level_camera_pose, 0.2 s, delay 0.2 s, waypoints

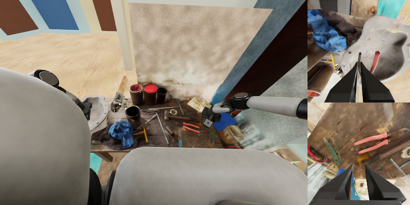R 359 526 332, -5 100 3, -77 -6 63, 31. L -348 432 281, -1 100 7, -98 0 -19, 7. Base. Camera 614, 2 73 69, 100 -3 0
R590632333495600503423494563031 L413608320499600507402500481007 B500500500

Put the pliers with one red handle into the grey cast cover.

R595633330497600502419497559032 L406610322498600506402499482000 B499501500
